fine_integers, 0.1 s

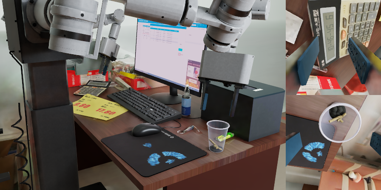R 447 -370 139, -23 -9 -97, 33 -94 1, 90. L 405 492 96, -40 -14 -91, -71 -58 40, 37. Camera -190 -1016 460, 47 83 -30, 87 -49 -1
44704,-36974,13942,30255,5195,-3727,8958,40504,49240,9619,25058,-12408,-4352,3693

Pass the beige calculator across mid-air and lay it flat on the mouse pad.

45060,-33575,14733,30631,4649,-2240,7567,41002,49365,7632,25200,-11920,-3708,6070
